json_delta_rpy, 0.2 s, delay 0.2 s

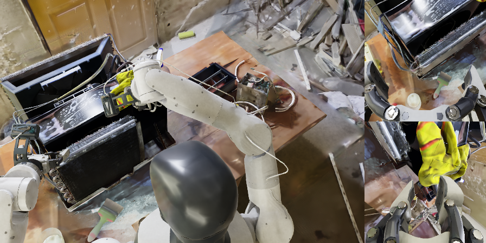R 477 59 439, 51 19 -84, 85 5 53, 34. L 351 349 441, 80 -20 -57, -25 -97 -1, 126. Camera -259 93 1341, 55 -15 -82, -27 -96 -1

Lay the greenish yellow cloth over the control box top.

{"right": {"position": {"x": 0.7, "y": -1.4, "z": 1.4}, "rotation": {"roll": -0.4, "pitch": -0.4, "yaw": -0.2}, "grip": 0.26}}
